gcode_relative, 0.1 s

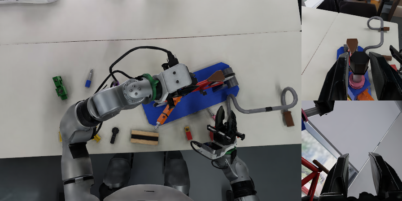R 249 -195 200, 72 15 67, -44 -65 62, 23. L 315 -100 258, 27 -85 -44, -95 -32 3, 22. Camera 176 -7 862, 15 2 -99, 3 -100 -1

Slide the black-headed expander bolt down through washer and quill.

T1 G91 G1 X0.0 Y0.0 Z0.0 A0.0 B0.0 C0.0 S23.9
T2 G91 G1 X0.0 Y0.2 Z-2.3 A0.0 B0.0 C0.0 S0.0
